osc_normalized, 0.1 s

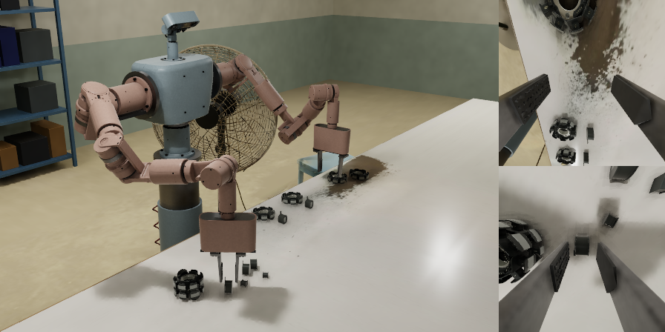R 558 -435 53, 0 0 -100, 85 53 0, 35. L 454 398 83, 0 -1 -100, 100 -5 0, 82. Camera 1332 -1479 851, -53 78 -34, 83 56 0

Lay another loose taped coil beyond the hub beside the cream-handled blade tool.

[0.000, 0.001, -0.034, 0.000, 0.000, 0.000, 0.18, 0.000, 0.000, 0.000, 0.000, 0.000, 0.000, -1.00]
